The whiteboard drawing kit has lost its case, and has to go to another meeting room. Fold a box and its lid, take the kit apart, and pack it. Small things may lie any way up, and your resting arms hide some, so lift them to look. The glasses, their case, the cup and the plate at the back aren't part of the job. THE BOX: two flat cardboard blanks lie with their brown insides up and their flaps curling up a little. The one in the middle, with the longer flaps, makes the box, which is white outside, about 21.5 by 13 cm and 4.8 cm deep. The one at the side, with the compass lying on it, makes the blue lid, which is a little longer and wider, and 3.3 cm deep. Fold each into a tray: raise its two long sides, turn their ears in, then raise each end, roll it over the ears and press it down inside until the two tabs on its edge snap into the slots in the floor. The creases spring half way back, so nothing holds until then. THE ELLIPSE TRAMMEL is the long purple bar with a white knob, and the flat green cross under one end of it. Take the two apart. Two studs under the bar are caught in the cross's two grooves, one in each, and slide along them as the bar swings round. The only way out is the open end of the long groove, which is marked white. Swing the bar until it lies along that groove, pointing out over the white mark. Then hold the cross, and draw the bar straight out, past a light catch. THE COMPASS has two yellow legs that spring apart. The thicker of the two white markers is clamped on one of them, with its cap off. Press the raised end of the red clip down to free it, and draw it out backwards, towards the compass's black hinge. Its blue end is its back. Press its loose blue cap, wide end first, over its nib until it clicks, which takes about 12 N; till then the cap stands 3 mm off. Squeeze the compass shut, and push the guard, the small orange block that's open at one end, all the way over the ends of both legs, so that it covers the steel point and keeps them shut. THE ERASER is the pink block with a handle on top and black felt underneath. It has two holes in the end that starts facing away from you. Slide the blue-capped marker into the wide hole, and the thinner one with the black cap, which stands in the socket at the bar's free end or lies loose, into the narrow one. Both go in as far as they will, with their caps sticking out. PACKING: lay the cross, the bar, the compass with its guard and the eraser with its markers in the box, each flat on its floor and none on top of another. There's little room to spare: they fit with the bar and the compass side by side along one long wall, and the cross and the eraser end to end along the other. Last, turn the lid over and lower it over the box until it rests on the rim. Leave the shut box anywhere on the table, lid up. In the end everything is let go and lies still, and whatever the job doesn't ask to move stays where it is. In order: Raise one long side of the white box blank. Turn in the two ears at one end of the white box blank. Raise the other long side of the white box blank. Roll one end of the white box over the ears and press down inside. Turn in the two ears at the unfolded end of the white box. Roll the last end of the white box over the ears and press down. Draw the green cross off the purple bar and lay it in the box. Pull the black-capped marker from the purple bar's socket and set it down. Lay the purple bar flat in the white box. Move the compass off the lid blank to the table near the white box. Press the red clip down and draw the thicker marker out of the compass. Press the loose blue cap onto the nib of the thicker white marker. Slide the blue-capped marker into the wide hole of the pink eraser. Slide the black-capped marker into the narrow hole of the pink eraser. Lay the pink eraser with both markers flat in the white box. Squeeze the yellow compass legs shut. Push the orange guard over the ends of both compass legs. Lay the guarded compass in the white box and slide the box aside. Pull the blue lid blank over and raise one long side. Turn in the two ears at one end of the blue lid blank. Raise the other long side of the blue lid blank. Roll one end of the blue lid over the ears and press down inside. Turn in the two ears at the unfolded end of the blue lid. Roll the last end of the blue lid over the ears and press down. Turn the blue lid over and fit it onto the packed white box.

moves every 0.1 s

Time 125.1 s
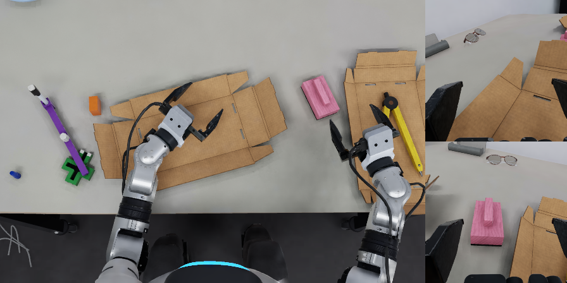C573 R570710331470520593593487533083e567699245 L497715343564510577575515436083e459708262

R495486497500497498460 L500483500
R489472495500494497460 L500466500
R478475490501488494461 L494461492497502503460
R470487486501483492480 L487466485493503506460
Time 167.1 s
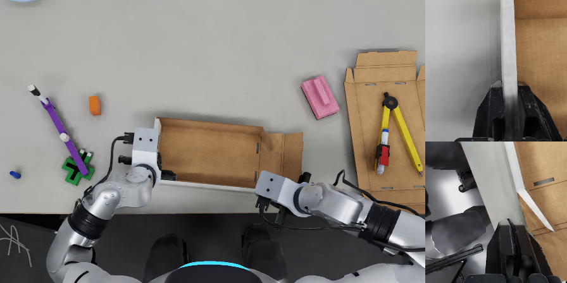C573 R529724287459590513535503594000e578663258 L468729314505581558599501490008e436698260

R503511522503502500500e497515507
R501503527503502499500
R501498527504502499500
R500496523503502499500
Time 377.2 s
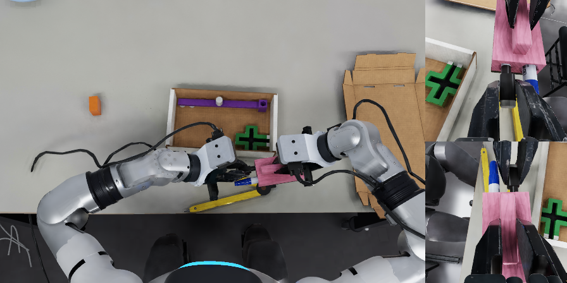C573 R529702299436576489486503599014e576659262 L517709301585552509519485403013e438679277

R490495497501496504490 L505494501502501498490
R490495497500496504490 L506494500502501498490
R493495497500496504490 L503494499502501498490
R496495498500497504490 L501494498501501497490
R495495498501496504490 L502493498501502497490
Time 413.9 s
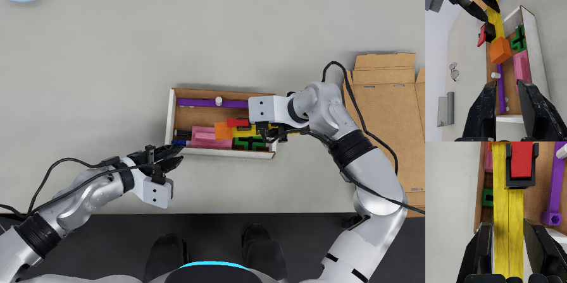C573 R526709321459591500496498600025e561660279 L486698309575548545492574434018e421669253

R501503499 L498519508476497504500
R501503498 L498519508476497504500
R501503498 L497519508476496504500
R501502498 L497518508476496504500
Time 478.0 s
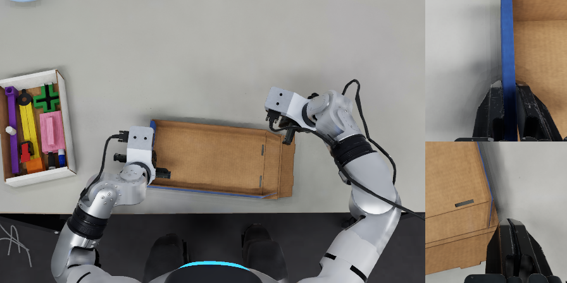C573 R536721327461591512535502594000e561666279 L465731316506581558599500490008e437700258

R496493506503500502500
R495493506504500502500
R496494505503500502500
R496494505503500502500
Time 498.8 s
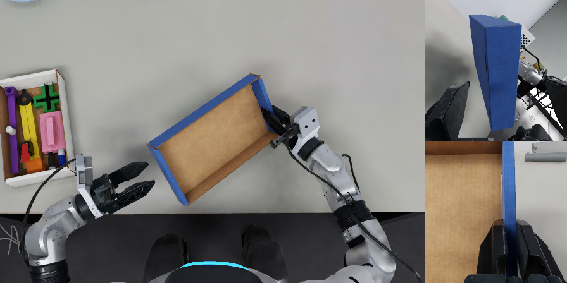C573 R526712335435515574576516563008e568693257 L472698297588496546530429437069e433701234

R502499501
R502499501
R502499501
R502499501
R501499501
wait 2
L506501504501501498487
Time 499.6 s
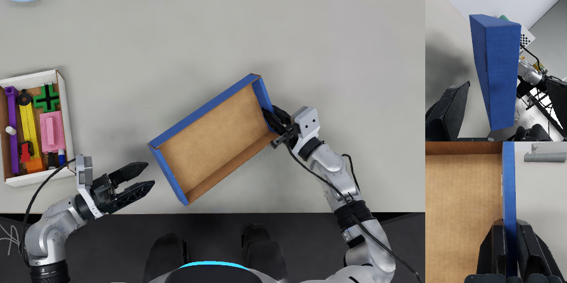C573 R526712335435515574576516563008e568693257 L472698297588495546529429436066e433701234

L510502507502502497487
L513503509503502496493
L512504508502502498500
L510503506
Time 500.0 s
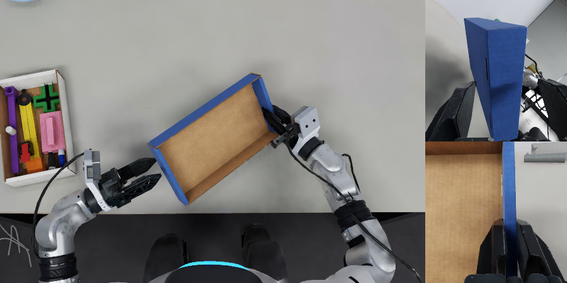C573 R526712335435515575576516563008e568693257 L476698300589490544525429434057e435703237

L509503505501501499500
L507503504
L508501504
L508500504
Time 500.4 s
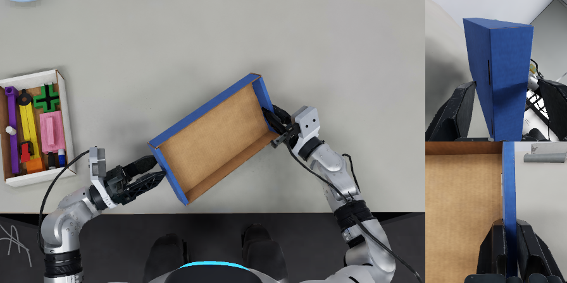C573 R527712335435515575576516563008e568693257 L478699302589489544524430433057e436704238

L509500503
L507500501500501500460
L505500500500501500460
L503499500500501500460
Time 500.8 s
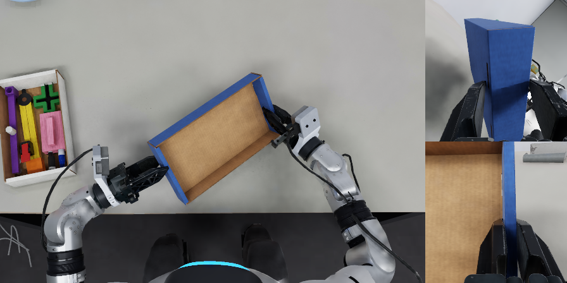C573 R527712335435515575576516563009e568693257 L479699302589490545525430434039e437704239

L503499499500502500462
L503499499500502500462
L503499499500502500462
L503499499
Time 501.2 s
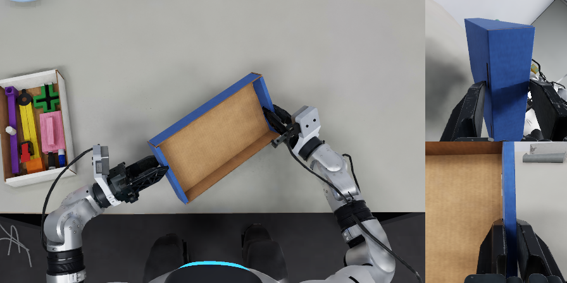C573 R527712335435515575576516563009e568693257 L479699302589490545525430434039e437704239

L503499498
L503499498
L503499498
L503499498
L503499498
L503499498
L503499499
L503499499
L502499499
L502500499
L502499499
L502499499
L502500499
L502499499
L502499499
L502499499
L502499499
L502499499
L502500499
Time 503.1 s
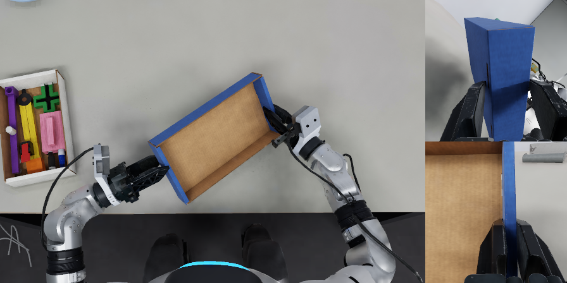C573 R527712335436515575576516563009e568693257 L479699302589490544525430434039e437704240

R499500500500500500522 L502500499
R499500500500500500522 L502499499
R501500500500500500516
R504502502 L499498500
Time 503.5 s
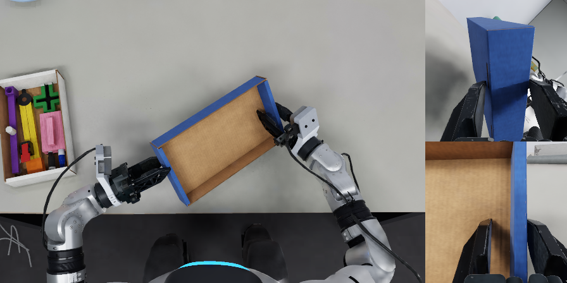C573 R525711334433513573574516565029e568693257 L480699302590491543524429434038e437704240

R505502502 L499498501
R506503503499503499500 L499498501
R506503503499503499500 L499498501
R512495497499503499500 L499498501
R517487491499503499500 L499498501
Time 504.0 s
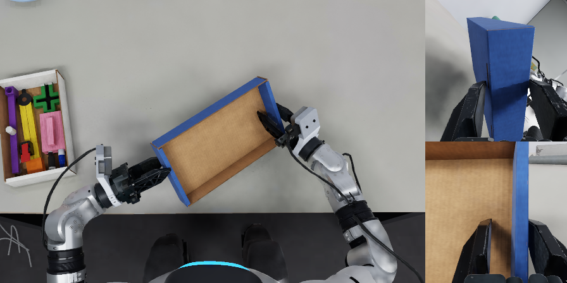C573 R526710333433514573574516565030e569692256 L480699302590490542523429434038e437704240

R524481487499503499500 L498498501
R528478488500503500500 L498500502
R536481491500503500500 L498500502
R538485494500503501500 L498500502
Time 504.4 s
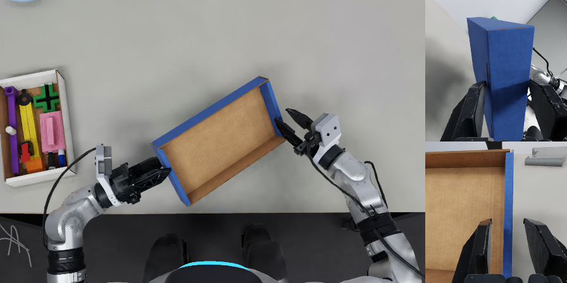C573 R535704327433515572574516566030e575687250 L480699301590490542523429433038e437704240

R538488497501504501500 L498500502
R529492500501504500500 L498500502
R526493501501504499500 L498500502
R525494501500504499500 L498500502
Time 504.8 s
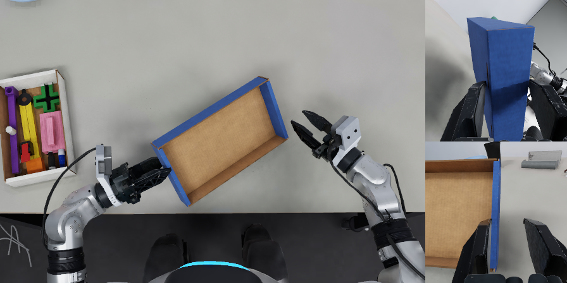C573 R542701325432514572573516566030e578684248 L480699302590490542523429433038e437704240

R527495500500504499500 L498500502
R524496501500504500500 L498500502
R522496501500505499500 L498500501
R520497502500505499500
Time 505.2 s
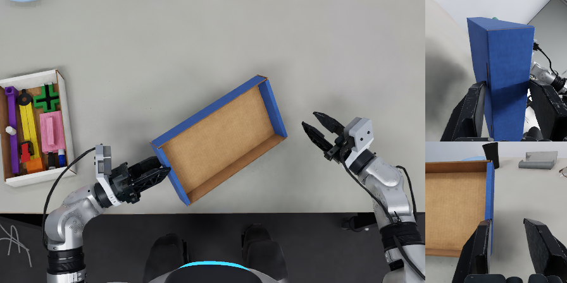C573 R547700324432514572573516566030e579682246 L480698302590490543524430433038e437704240

R519497502500505499500
R518497502500504499500
R519497502500504499500
R518498502500505499500
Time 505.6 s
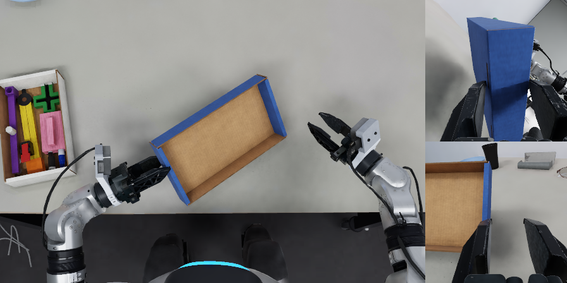C573 R549699323432514572573517566030e579681246 L480698302590490543524430433038e437704240

R515499503500505499500
R512499503500504499500
R511499503500504499500
R511498504500504499500
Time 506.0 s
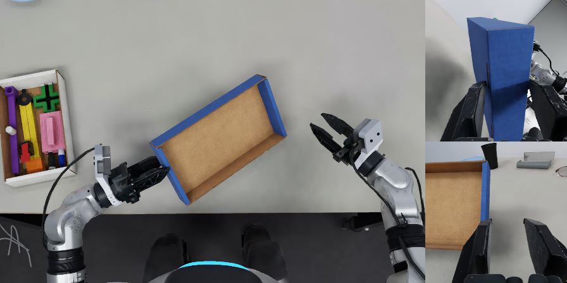C573 R550699323432514572573517566030e579681246 L480698302590490543524430433038e437704240

R511498504501505499500
R511499504500505499500
R511499504500505498500
R510499503500504499500
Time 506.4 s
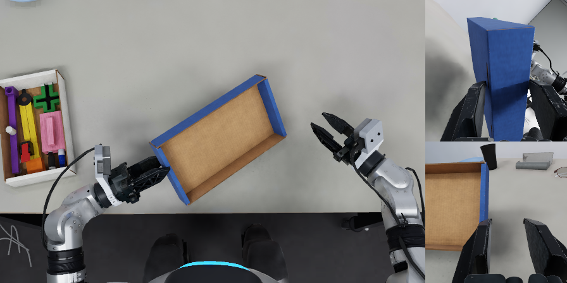C573 R550699323432514572574517566030e579681246 L480699302590490543524430433038e437704240

R509499503500504499500
R510499503500504499500
R510499503500504499500
R510499503500504499500
R510499503500504499500
R510499503500504499500
R508500503500504499500
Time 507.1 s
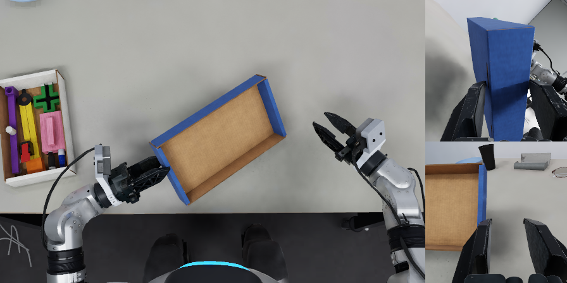C573 R551699324434514573575516564030e579681245 L480699302590490543524430433038e437704240

R505500502
R503500501
hold
hold
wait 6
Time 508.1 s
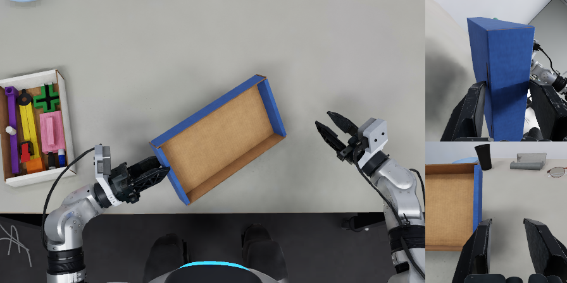C573 R552699324435515575576516563030e580680245 L480699302590490543524430433038e437704240

hold
L497498500507498504490
L493495500514497507490
L490493500520496511490
L489492501521496512490
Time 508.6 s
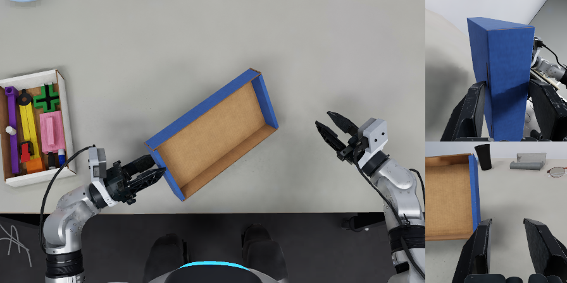C573 R552699324435515575576516563030e580680245 L477697302589490545531443424038e436704238

L488493500521495512490
L488493500520494512490
L487494500520493513490
L487494500519493514490
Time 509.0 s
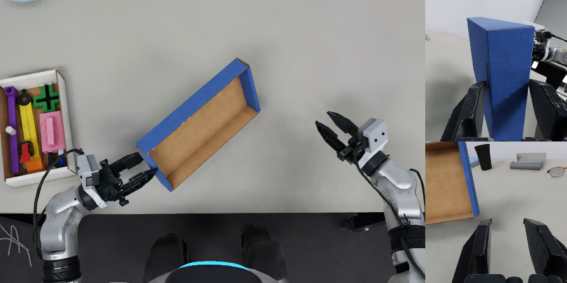C573 R552699324435515575576516563030e580680245 L473696303587490548542464417038e436704236

L486495500519492514490
L486495500519492514490
L485495500518491514490
L485496500517490515490
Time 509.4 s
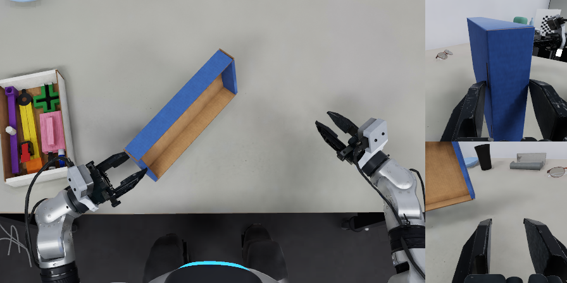C573 R552699324435515575576516563030e580680245 L467694303583493555555494417038e437704233

L485497499516490515490
L484498499516490516490
L484499500515489516490
L484499500515489517490
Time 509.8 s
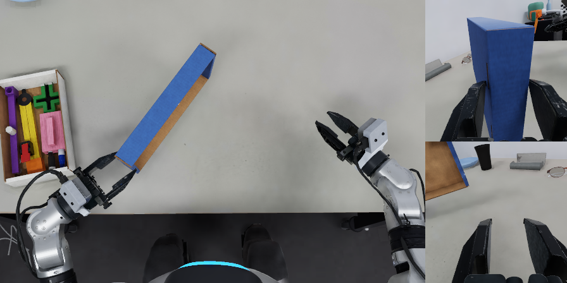C573 R552699324435515575576516563030e580680245 L461694303577496564563519425038e438704230

L484500500514489517490
L483501500513488518490
L482502500512488518490
L482502500511488518490
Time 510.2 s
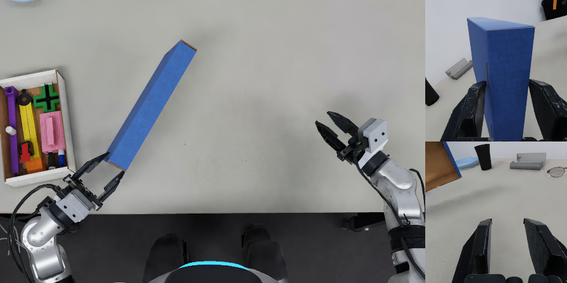C573 R552699324435515575576516563030e580680245 L455694303569501573565544438038e440705227

L481503500510488518490
L480505501509487518490
L480506501508486519490
L480506500507486519490
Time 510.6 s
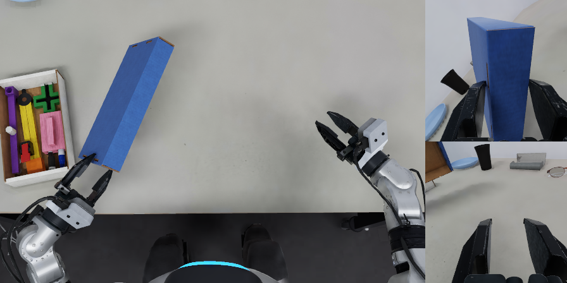C573 R552699324435515575576516563030e580680245 L448696303556506583562564454038e441705225

L480507500506487519490
L480506500506487520490
L478508500504487520490
L477509500503486519490
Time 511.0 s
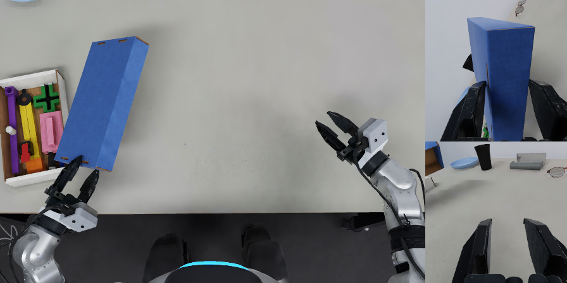C573 R552699324435515575576516563030e580680245 L441698303541511591551580467038e443705223

L476509500502486519490
L476510500501486519490
L475511499500486520490
L475511499499486520490
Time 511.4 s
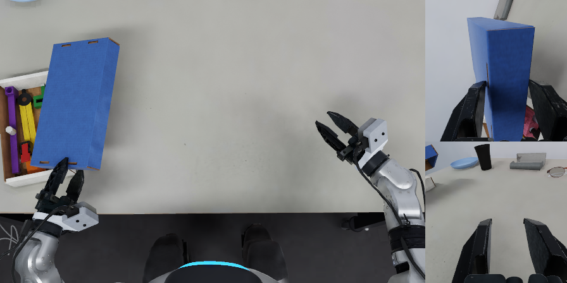C573 R552699324435515575576516563030e580680245 L432701304522517596535590476038e445706222

L473512499498486520490
L473512499497486519490
L473512499496486518490
L474510499496487515490
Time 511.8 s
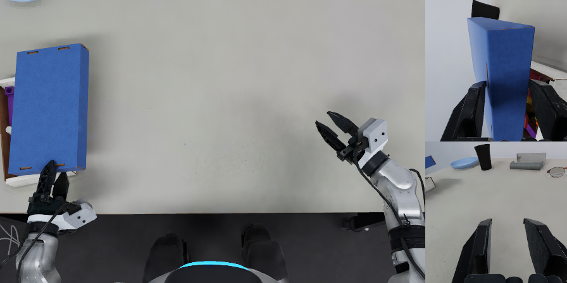C573 R552699324435515575576516563030e580680245 L423706303501524597518596477038e447707222

L479507499497490512490
L483506499498492509490
L485505499498493507490
L487505499498494505490
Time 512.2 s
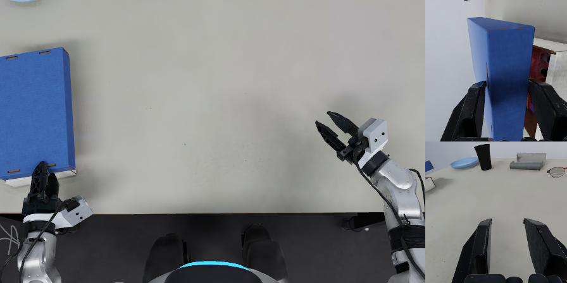C573 R552699324435515575576516563030e580680245 L417708303490526596509596475038e447707223

L489504499499495504490
L490503499499495504490
L490503499499495504490
L491503499499495503490
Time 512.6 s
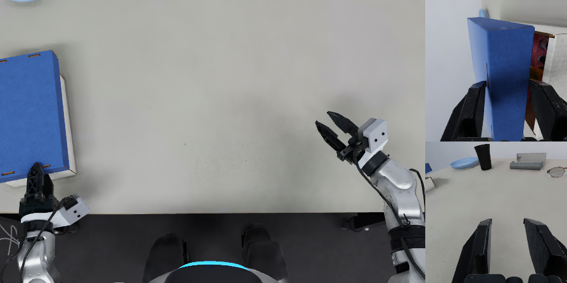C573 R552699324435515575576516563030e580680245 L414709303484528595506596473038e447708223

L493502499499497503490
L495501500
L498500500e502502504
Le503503503
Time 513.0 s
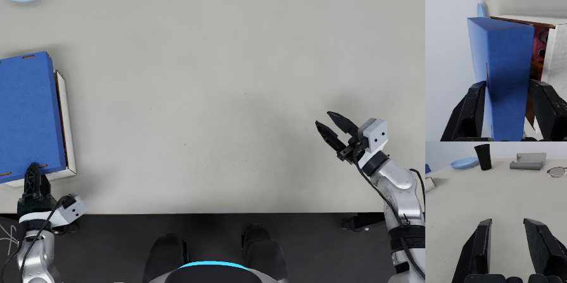C573 R552699324435515575576516563030e580680245 L413710303481528594505596473038e447708224

hold
hold
hold
hold
L502502499500500499490
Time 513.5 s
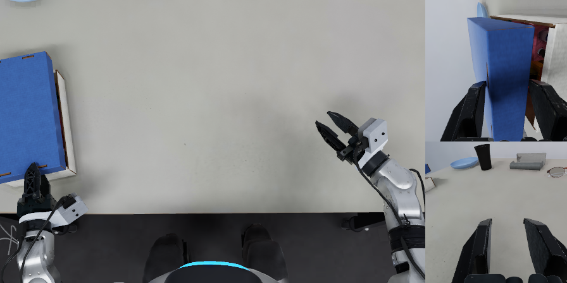C573 R552699324435515575576516563030e580680245 L413710303481528594505596472038e448708224

L504504499499501499490
L505505499498501499490
L504503500
L504501500
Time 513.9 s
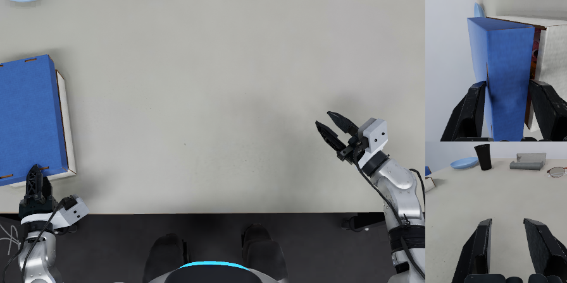C573 R552699324435515575576516563030e580680245 L413711302481530594506595471038e448708224

L503500500
L502500501
L502500501
L502500501
L502500501
L502500501
L502500501
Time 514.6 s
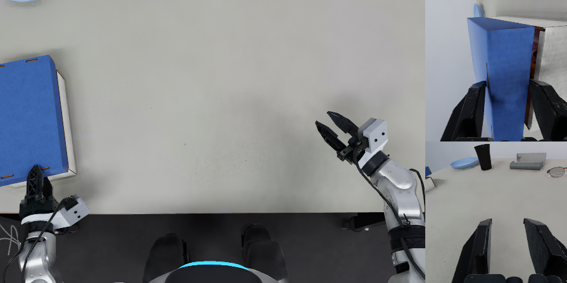C573 R552699324435515575576516563030e580680245 L413711302482530594505595470038e448708224

hold
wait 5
L500501501499500499490
L500502501497501499490
L500503501497501499490
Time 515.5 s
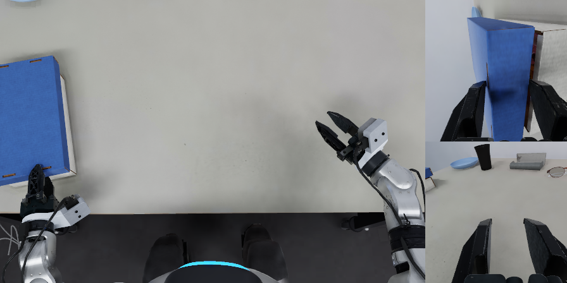C573 R552699324435515575576516563030e580680245 L414711302483532593505595468038e448708224

L500504500497500499490
L500506498497499499490
L500507497
L500511497499499499490
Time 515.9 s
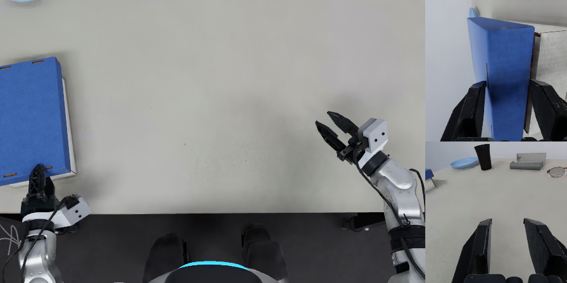C573 R553699324435515575576516563030e580680245 L414712302484533593506594467038e448708224

L500514498501500500490
L499517498501499500490
L499519498501499500490
L499519498501499500490
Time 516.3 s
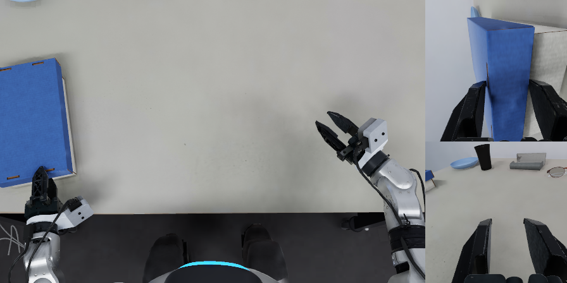C573 R553699324435515575576516563030e580680245 L414716302483530594506595470038e450709223

L499517498
L500511500502500501490
L500511500
L500511500502500500490
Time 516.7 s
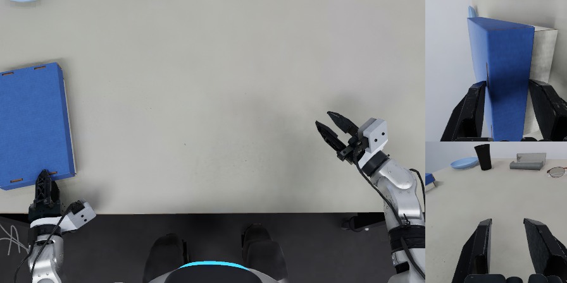C573 R553699324435515575576516563030e580680245 L414720302483528594505596472038e451709223

L500511500
L501508500502500500490
L501505500
L501503500
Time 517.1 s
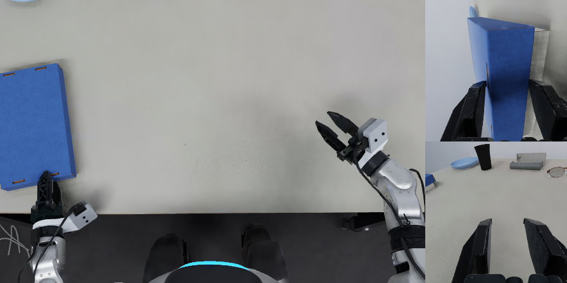C573 R553699324435515575576516563030e580680245 L414722302483526595505596474038e451709223

L500502500
hold
hold
hold
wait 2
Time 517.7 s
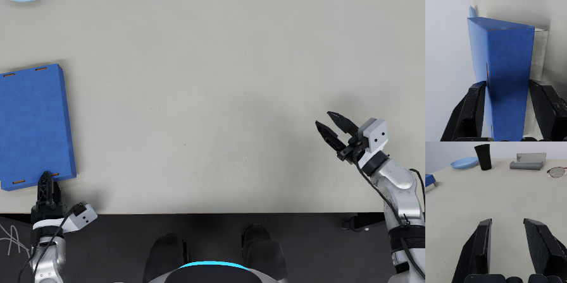C573 R553699324435515575576516563030e580680245 L414723302483526595505596474038e451709223

hold
hold
L500500500500500500514
L500500500500500500510
L500500500500500500507
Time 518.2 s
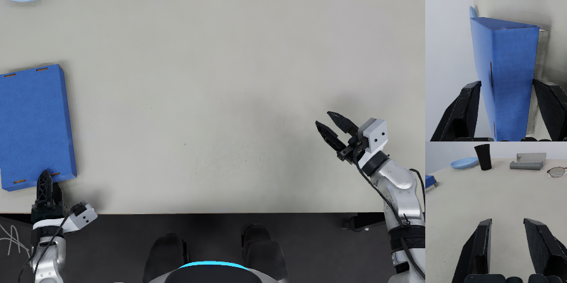C573 R553699324435515575576516563030e580680245 L414723302483526595505597474048e451709223

hold
hold
hold
L500504500493500499500
L500507500486500498500
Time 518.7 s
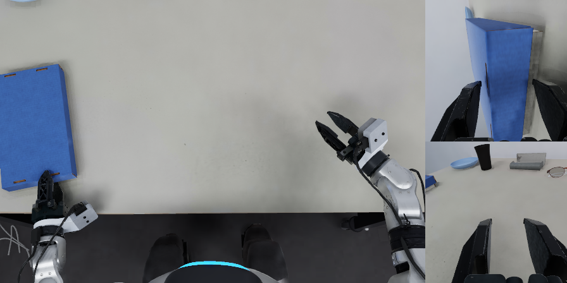C573 R553699324435515575576516563030e580680245 L414724302483532593505595469047e451709223

L502502492490500498500
L504498483496500499500
L506491477
L505484476
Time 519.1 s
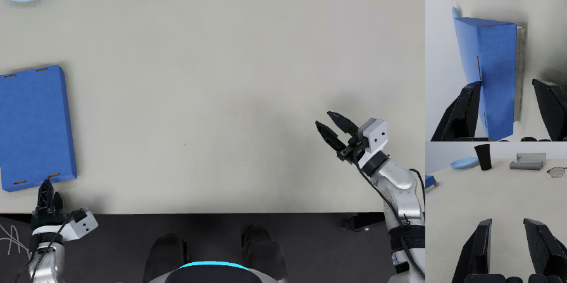C573 R553699324435515575576516563030e580680245 L415724296483538591506592462047e452707219

L505473479
L504465481
L503474489
L500486495
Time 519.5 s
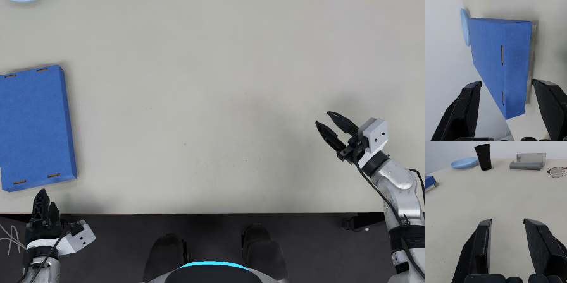C573 R553699324435515575576516563030e580680245 L417715290484537591505593463047e453705213

L499495499
L498498499
L498499499
L498499498
L498499498
L498499498
L498499498
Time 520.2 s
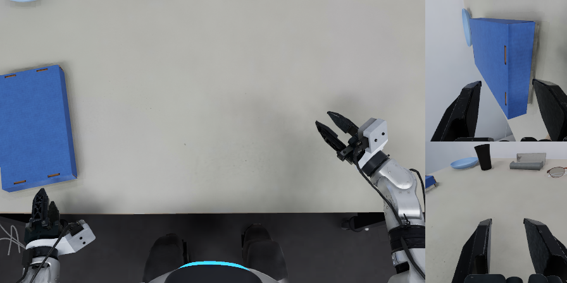C573 R553699324435515575576516563030e580680245 L417714290484537592506593464047e453705213

L498499498
hold
hold
hold
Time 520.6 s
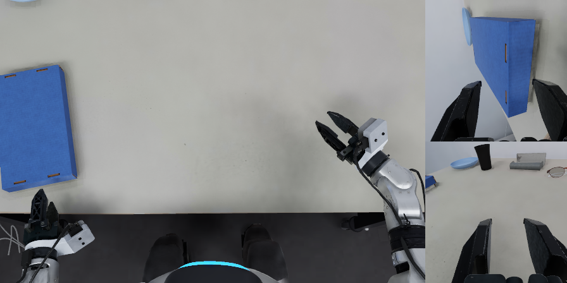C573 R553699324435515575576516563030e580680245 L417714290484537592506593464047e453705213

hold
hold
hold
hold
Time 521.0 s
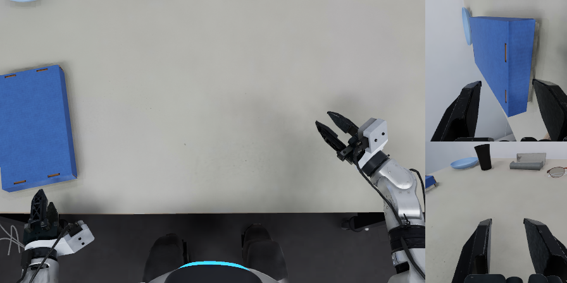C573 R553699324435515575576516563030e580680245 L416714290483537592506593464047e453705213

hold
hold
hold
hold
